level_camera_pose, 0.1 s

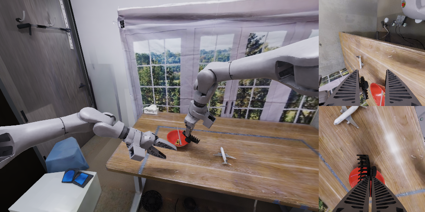R 164 476 623, -10 95 28, -65 15 -74, 3. L 42 482 488, 80 59 14, -60 79 12, 73. Base. Camera 616, 0 42 91, 100 1 0
R541619406490595528435515426003 L510621372580559514440579512073 B500500500

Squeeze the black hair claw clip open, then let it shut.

R535620412499595531455528415000 L510621372580559514440579512075
